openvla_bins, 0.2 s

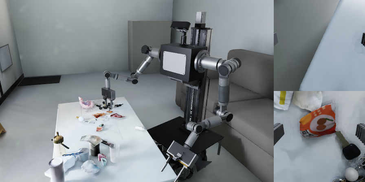R -263 148 1938, 0 94 33, -68 -24 69, 76. L 179 465 1143, -58 79 -18, -63 -30 71, 92. Base. Camera 862, 0 -94 -34

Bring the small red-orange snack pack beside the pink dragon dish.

130 132 130 128 96 117 212 128 128 128 128 128 128 255 128 128 128
